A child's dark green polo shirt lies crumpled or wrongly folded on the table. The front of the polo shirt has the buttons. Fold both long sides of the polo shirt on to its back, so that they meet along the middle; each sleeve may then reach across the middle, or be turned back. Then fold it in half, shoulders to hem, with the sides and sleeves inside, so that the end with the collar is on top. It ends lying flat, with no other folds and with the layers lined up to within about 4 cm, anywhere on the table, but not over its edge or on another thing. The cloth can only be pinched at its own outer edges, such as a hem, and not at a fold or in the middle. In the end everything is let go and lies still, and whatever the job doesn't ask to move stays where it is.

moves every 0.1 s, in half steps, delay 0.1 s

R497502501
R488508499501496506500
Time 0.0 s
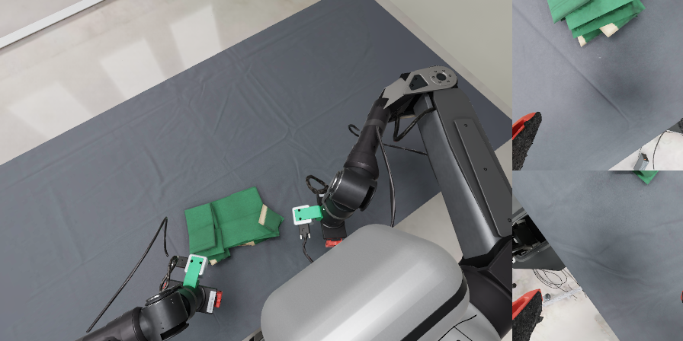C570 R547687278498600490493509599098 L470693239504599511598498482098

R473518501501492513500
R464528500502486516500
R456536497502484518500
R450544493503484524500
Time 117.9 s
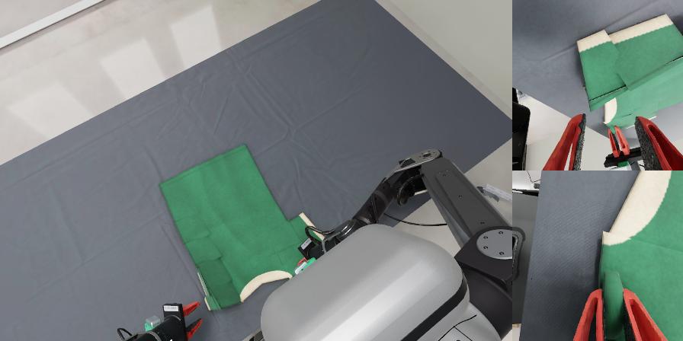C570 R537728254457586473436492577012 L470705226544584531483474595035

R529502525501494498490
R528502526501494498490
R525502524500494500490
R526502525501494498490
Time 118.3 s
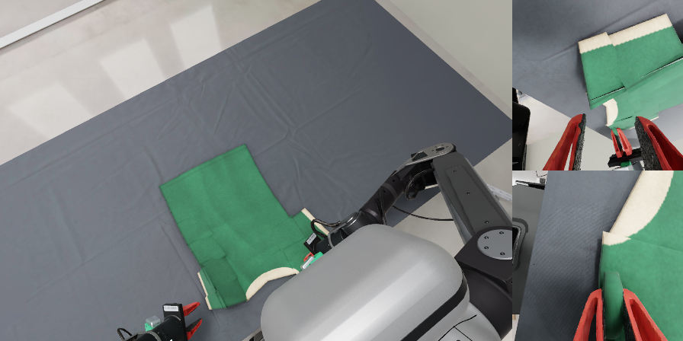C570 R542728257458586471432492573012 L470705226544584531483474595035

R528502526501494498490
R528502526501494498490
R528502526501494498490
R528502526501494498490
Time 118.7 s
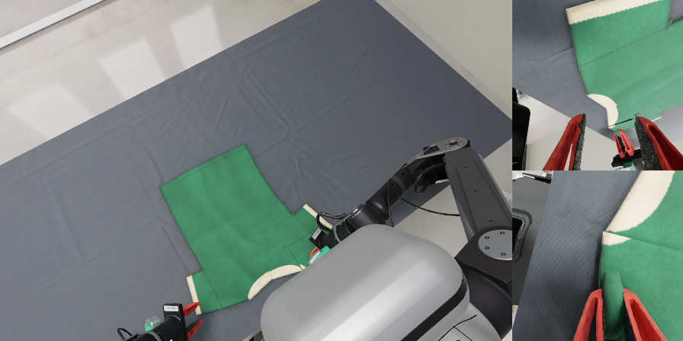C570 R547728260460586468428492569012 L470705226544584531483474595035

R526502525501494498490
R517504518501498498525
R508504513501502498525
R504502505500502500519
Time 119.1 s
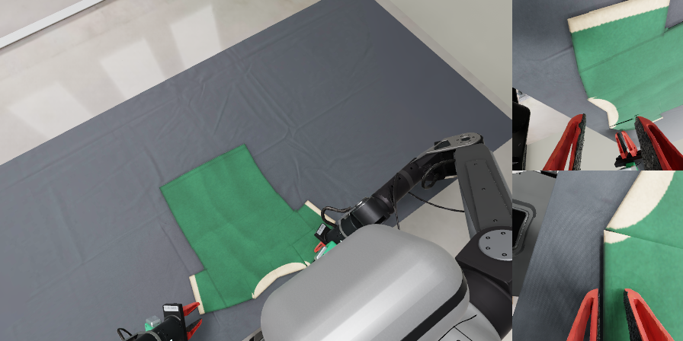C570 R550728263462586467425492566033 L470705226544584531483474595035

hold
hold
hold
hold
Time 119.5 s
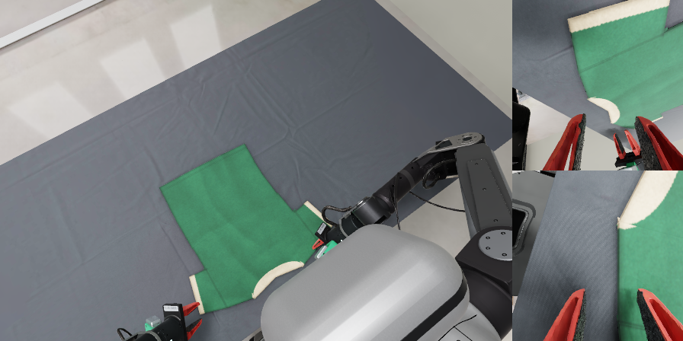C570 R551728264461586467425492566036 L470705226544584531483474595035

R507472507
R514442515
R510422517502500501505
R503422517504500501505
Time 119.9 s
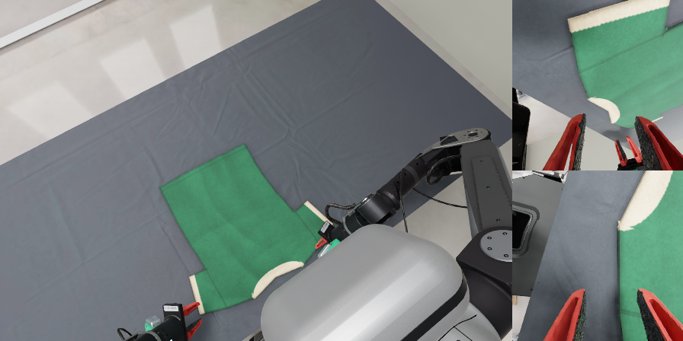C570 R553720264462586466426493567038 L470705226544584531483474595035

R498450511
R494480508
R499496504
hold
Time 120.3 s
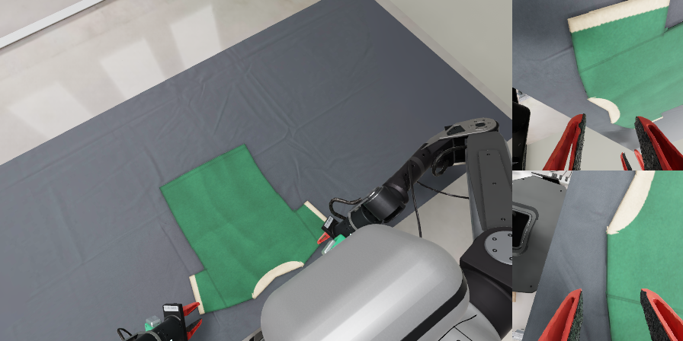C570 R552713266461586467425491566040 L470705226544584531483474595035

hold
R497492508501498498500 L501498503
R491484513504494498500 L501496503
R483478522507492500500 L501494503
R478476522506492502500 L501494503
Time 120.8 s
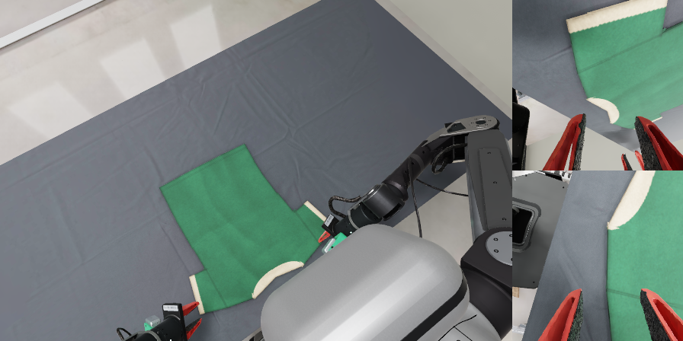C570 R552712267463587467424492565040 L470704227544584531483474595035

R478476522506492502500 L499494504
R478476522507492500500 L501494506
R478476522507492500500 L501494506
R479478520506492502500 L501494503
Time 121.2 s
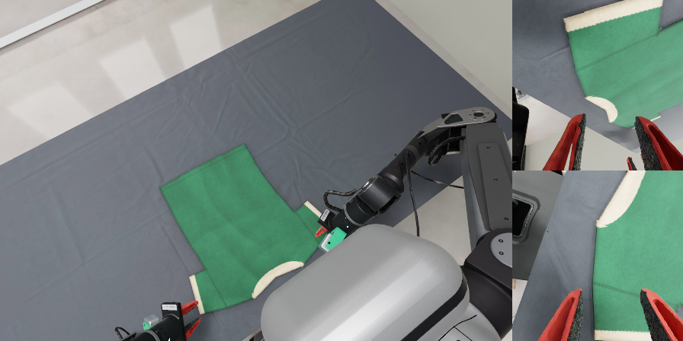C570 R549707271466589468421491560040 L469703227544584532482474595035

R479478520506492502500 L501494503
R481478521507492500500 L502492504
R478476522507492500500 L502492504
R478476522506492502500 L502494504
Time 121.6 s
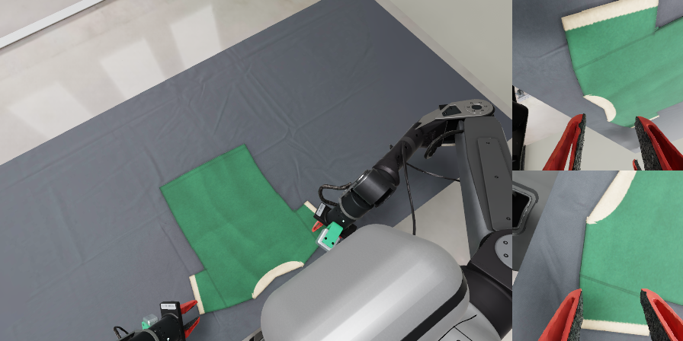C570 R547703274468590470418490556040 L469702228544584532482474595035

R478476522506492502500 L502494504
R481476521507492500500 L502494504
R479476520507492500500 L501492506
R479476520507492500500 L502494504
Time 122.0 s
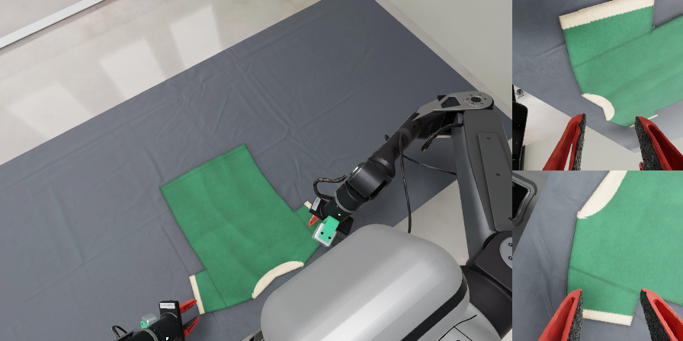C570 R544700278470591471415489552040 L469701228543584532482474595035

R479478520507492500500 L503494507
R479476520506492502500 L504494505
R480476518506490502500 L504492505
R481476521507492500500 L504494505
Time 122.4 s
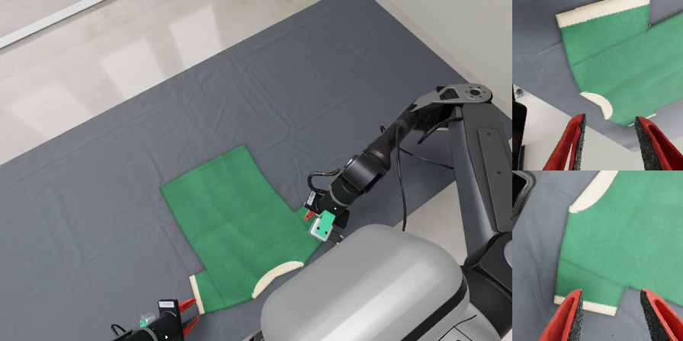C570 R541696282472592473412487547040 L468700229543584532482474595035

R481476521507492500500 L503494507
R479476520507492500500 L503494507
R482476519506492499500 L502494504
R482478517504492501500 L502494504
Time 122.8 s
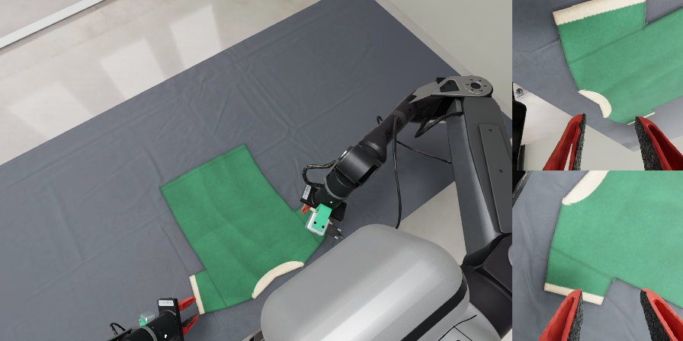C570 R539692285475593475410487542040 L468699230544584532482474595035

R482480517506494502500 L502494504
R484482516507494500500 L502494504
R487482513506494499500 L502494504
R488484511503494499500 L504496505
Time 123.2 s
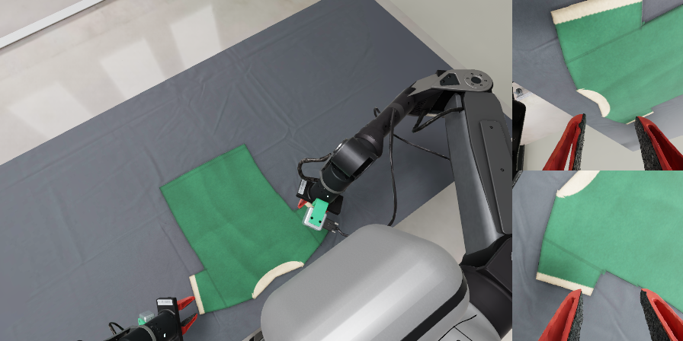C570 R536688288476594477409486538040 L468697230543584532482474595035

R488486511504494501500 L504496505
R488488511 L503496502
R490488508503496499500 L503498502
R492488509503496499500 L503498502
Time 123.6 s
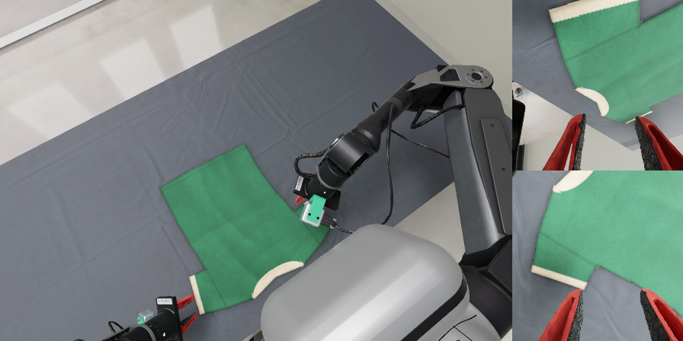C570 R535687290477595478408486536040 L468697231544584532482474595035

R491490506 L503498502
R491492506503496499500 L503498502
R494492506 L503498502
R492492504502496501500 L502498501
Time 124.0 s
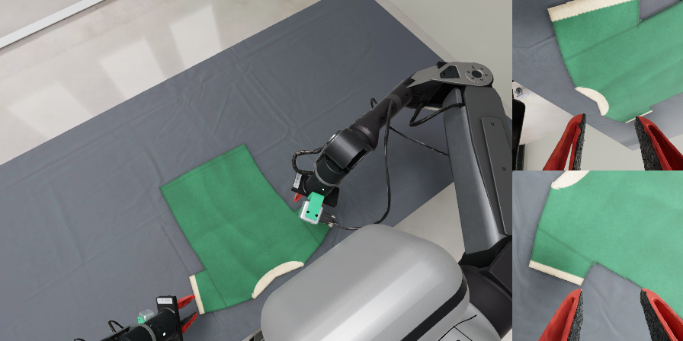C570 R534685291478595479407486534040 L468697231544584532482474595035

R495494504 L502498501
R493494503 L499498502
R493494503503498499500
R493494503 L499498502
